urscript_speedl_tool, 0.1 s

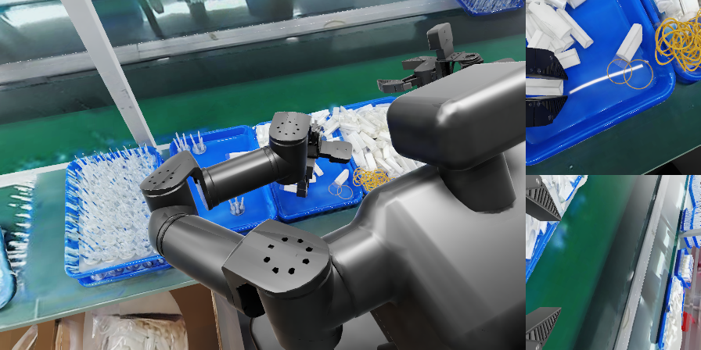R 360 735 768, -52 61 61, 75 -1 66, 108. L 114 871 464, 9 100 -1, -22 1 -98, 22. Camera 885, 0 86 50, 100 0 0

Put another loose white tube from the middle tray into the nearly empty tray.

speedl(in_tool([0.000, 0.000, 0.000, 0.00, 0.00, 0.00]), a=5) # right
rq_move(0) # right
speedl(in_tool([0.014, 0.026, -0.101, -0.03, 0.00, -0.01]), a=5) # left
rq_move(255) # left
